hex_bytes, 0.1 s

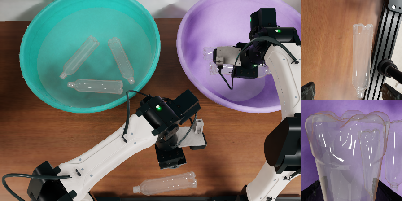R 260 731 405, -14 96 23, 8 -22 97, 49. L 50 722 127, 22 95 -21, 16 -25 -96, 69. Camera 900, -2 93 37, 100 2 0

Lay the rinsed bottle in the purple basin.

7DB82681A82B7D37DCEC881082A8317F07D980C3DA
